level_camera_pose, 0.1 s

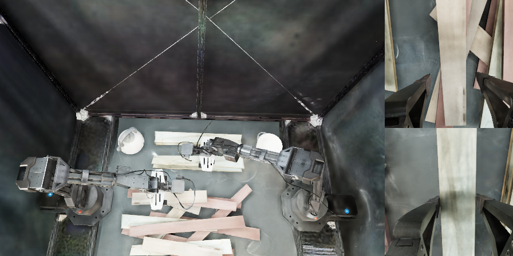R 39 1180 368, -25 97 1, 3 0 100, 47. L -114 1131 214, 25 97 1, 3 1 -100, 62. Camera 1251, 0 91 41, 100 0 0
R510795342475597501503500600047 L472783304525597501503501400062

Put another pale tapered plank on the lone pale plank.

R510797341475597500502500600035 L473783304525597501502501400063
